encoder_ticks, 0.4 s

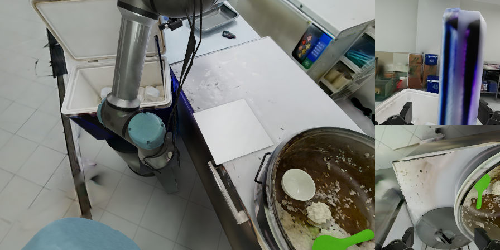R joints 46 -126 109 -96 -71 -41, 378 -370 684, 48 -2 -88, 1 100 -2, 88. L joints 133 -54 71 -26 -55 0, 116 805 521, -98 -13 -14, -15 98 10, 88. Camera 62 2 1009, 12 47 -88, 97 -24 0
2570,617,3291,960,1236,1586,88,3565,1433,2853,1748,1422,2046,88

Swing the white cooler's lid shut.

2570,617,3291,960,1236,1586,88,3560,1396,2907,1715,1379,1943,88
